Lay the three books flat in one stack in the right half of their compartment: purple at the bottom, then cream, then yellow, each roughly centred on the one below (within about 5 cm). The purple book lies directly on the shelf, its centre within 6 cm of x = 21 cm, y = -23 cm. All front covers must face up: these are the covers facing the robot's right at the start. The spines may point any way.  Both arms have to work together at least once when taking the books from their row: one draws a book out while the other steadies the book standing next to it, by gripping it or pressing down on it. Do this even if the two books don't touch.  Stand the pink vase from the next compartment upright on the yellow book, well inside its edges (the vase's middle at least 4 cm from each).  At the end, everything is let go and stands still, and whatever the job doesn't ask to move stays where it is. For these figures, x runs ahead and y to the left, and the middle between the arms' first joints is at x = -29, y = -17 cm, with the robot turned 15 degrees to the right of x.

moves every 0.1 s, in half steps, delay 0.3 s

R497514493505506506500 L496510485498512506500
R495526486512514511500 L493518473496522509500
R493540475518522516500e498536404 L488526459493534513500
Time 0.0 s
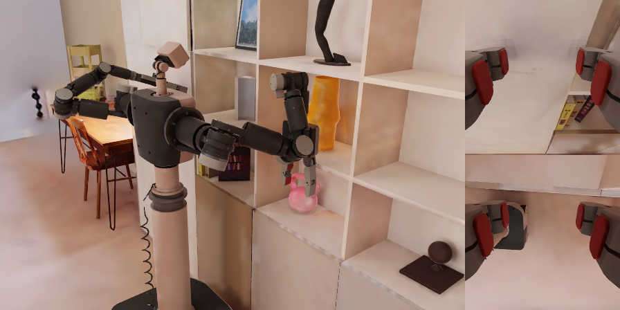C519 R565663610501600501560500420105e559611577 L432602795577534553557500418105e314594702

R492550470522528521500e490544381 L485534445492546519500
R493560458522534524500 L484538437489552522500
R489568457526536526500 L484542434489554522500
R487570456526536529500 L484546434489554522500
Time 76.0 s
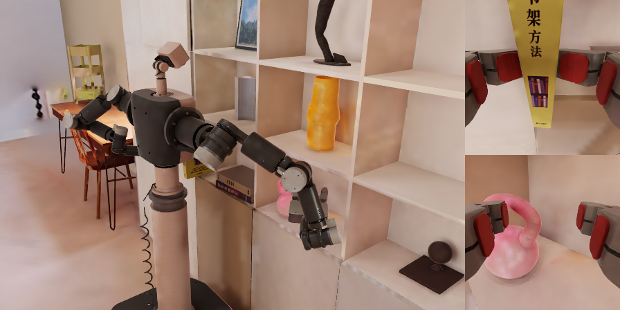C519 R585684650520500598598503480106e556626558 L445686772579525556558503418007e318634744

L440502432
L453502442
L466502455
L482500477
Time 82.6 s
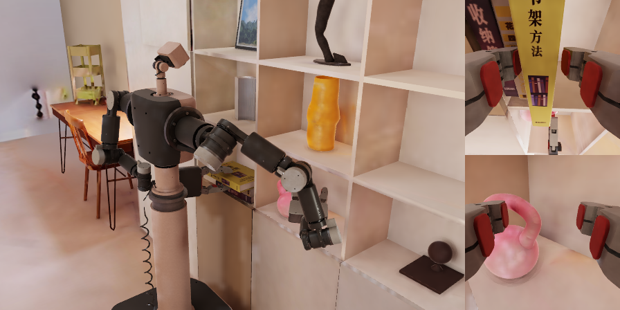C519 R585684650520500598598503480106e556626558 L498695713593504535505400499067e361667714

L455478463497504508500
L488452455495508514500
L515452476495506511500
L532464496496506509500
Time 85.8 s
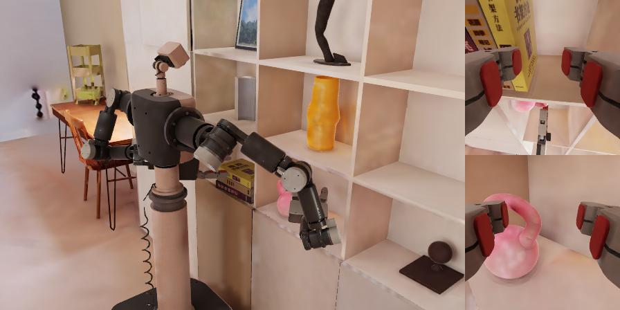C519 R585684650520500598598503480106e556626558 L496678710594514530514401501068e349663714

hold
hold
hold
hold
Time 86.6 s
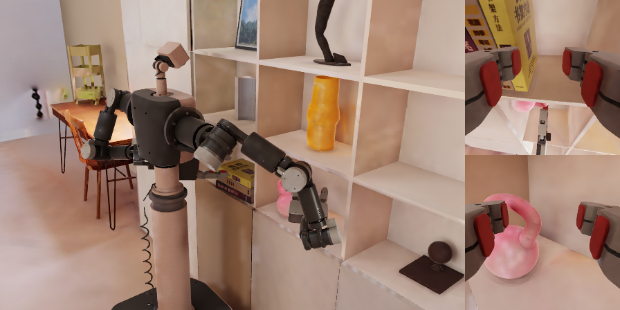C519 R585684650520500598598503480106e556626558 L496678710594514530514401501069e349663714

hold
hold
hold
hold
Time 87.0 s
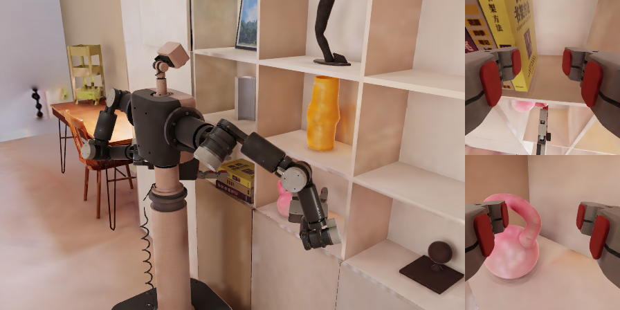C519 R585684650520500598598503480106e556626558 L496678710594514530514401501068e349663714

hold
hold
hold
hold
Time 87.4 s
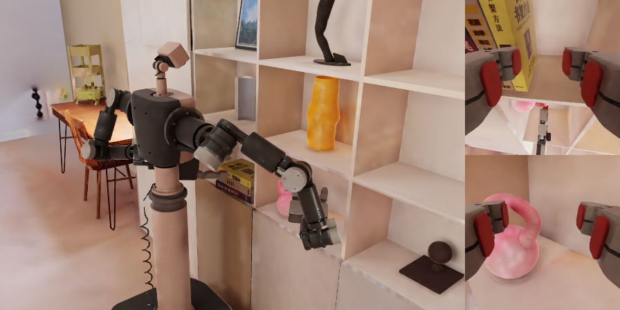C519 R585684650520500598598503480106e556626558 L496678710594514530514401501067e349663714

hold
hold
hold
hold
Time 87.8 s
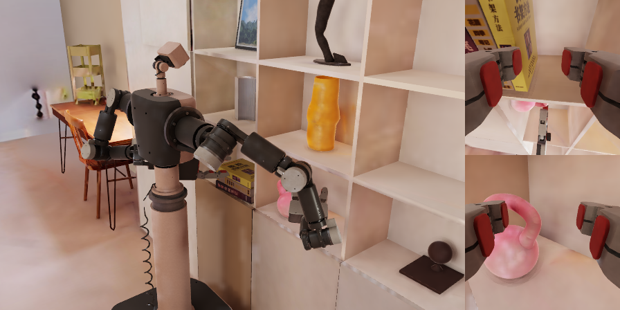C519 R585684650520500598598503480106e556626558 L496678710594514530514401501067e349663714

hold
hold
hold
hold
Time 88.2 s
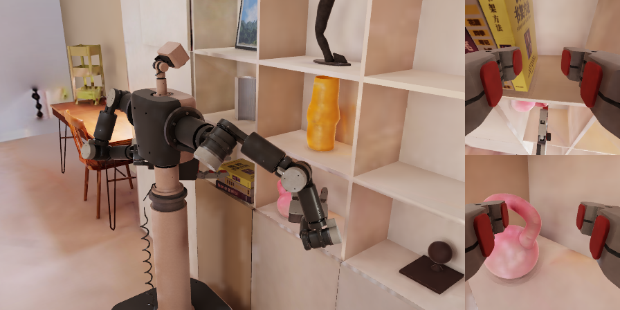C519 R585684650520500598598503480106e556626558 L496678710594514530514401501067e349663714

hold
hold
hold
hold
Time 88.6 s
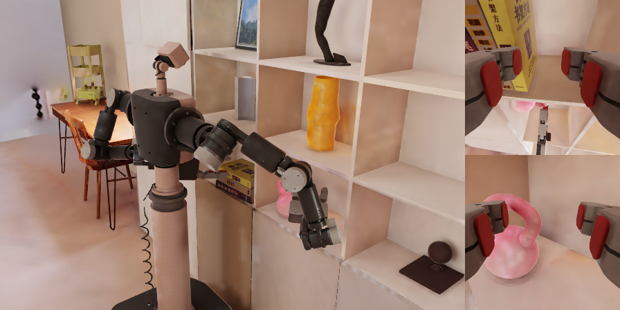C519 R585684650520500598598503480106e556626558 L496678710594514530514401501068e349663714

hold
hold
hold
hold
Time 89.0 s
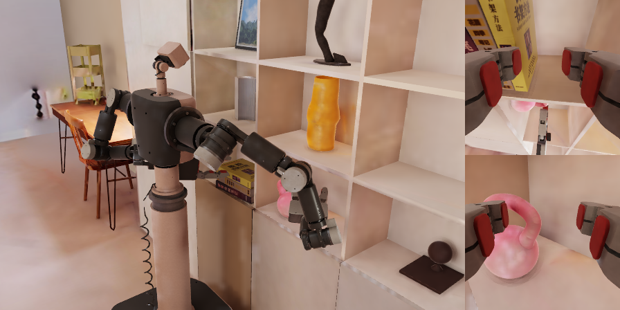C519 R585684650520500598598503480106e556626558 L496678710594514530514401501068e349663714

hold
hold
hold
hold
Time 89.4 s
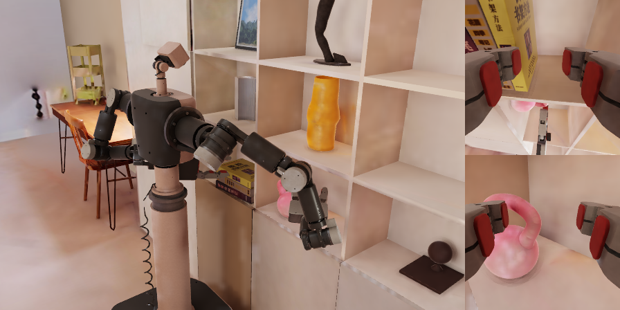C519 R585684650520500598598503480106e556626558 L496678710594514530514401501069e349663714

hold
hold
hold
hold
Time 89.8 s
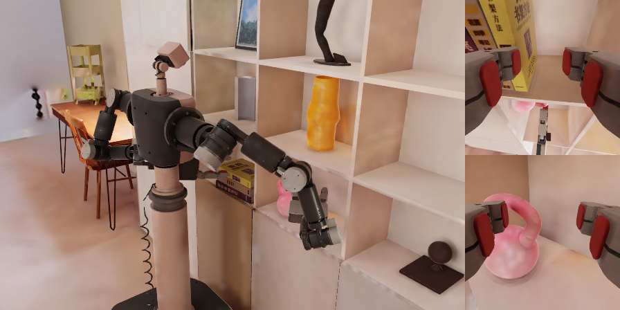C519 R585684650520500598598503480106e556626558 L496678710594514530514401501069e349663714

hold
hold
hold
hold
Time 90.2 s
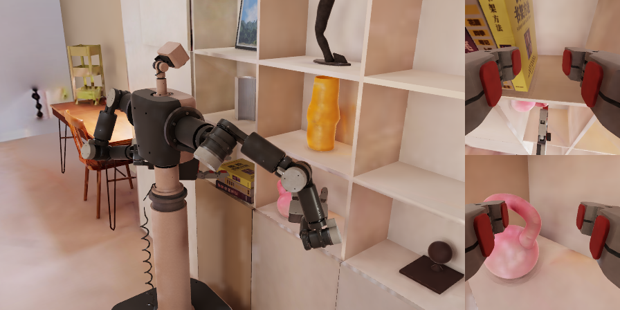C519 R585684650520500598598503480106e556626558 L496678710594514530514401501068e349663714

hold
hold
hold
hold
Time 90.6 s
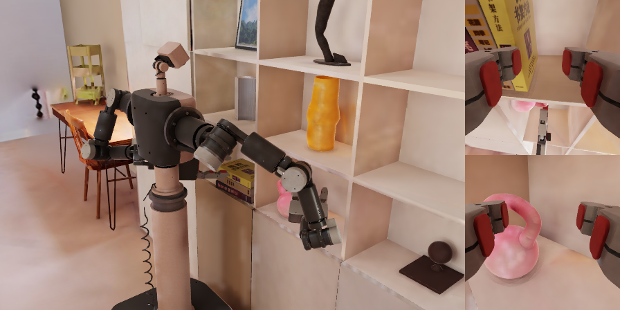C519 R585684650520500598598503480106e556626558 L496678710594514530514401501067e349663714

hold
hold
hold
hold
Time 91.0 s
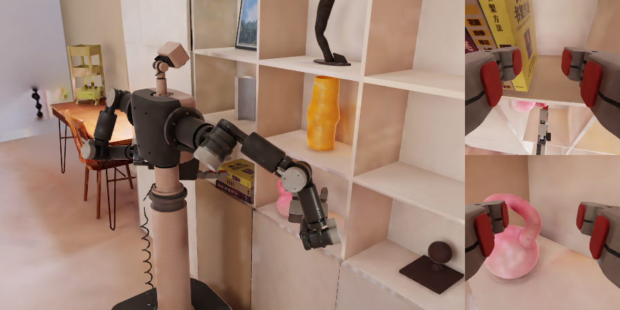C519 R585684650520500598598503480106e556626558 L496678710594514530514401501067e349663714

hold
hold
hold
hold
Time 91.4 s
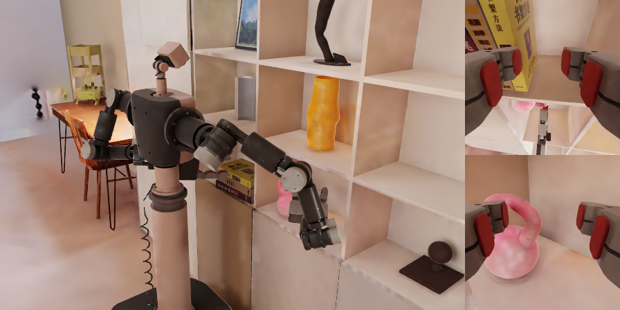C519 R585684650520500598598503480106e556626558 L496678710594514530514401501067e349663714

hold
hold
hold
hold
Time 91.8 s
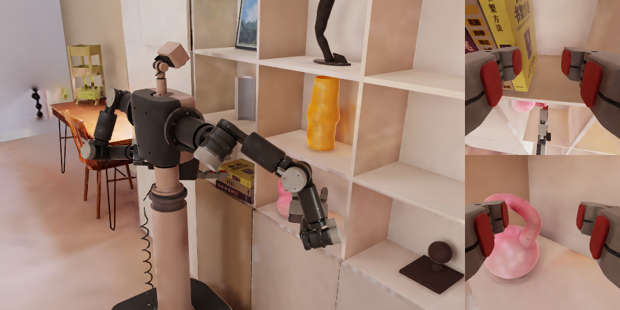C519 R585684650520500598598503480106e556626558 L496678710594514530514401501068e349663714

hold
hold
hold
hold
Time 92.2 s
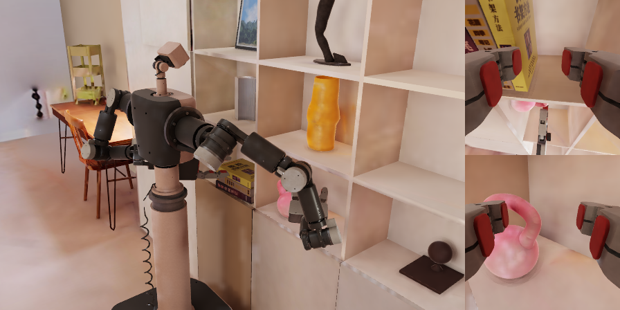C519 R585684650520500598598503480106e556626558 L496678710594514530514401501068e349663714

hold
hold
hold
hold
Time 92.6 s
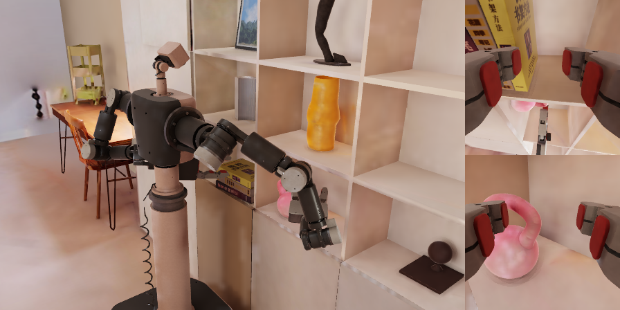C519 R585684650520500598598503480106e556626558 L496678710594514530514401501069e349663714

hold
hold
hold
hold
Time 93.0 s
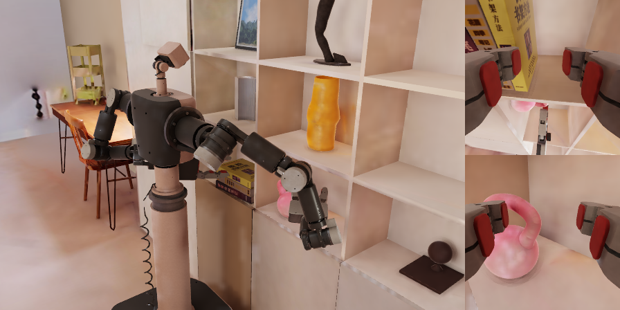C519 R585684650520500598598503480106e556626558 L496678710594514530514401501069e349663714

hold
hold
hold
hold
